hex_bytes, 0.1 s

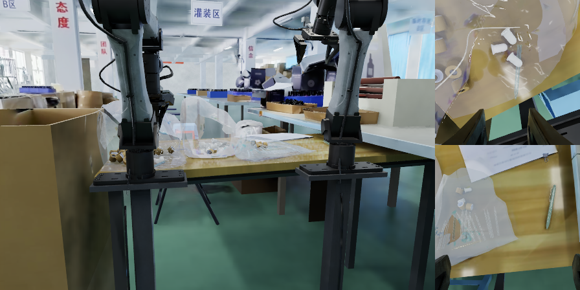R 316 -91 1028, -8 88 47, 98 0 17, 98. L -187 105 850, 0 100 3, 96 1 -28, 35. Camera 220, 0 19 98, 100 0 0

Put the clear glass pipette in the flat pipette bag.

8008008008008008000007F480D86E7ED7E8806A50
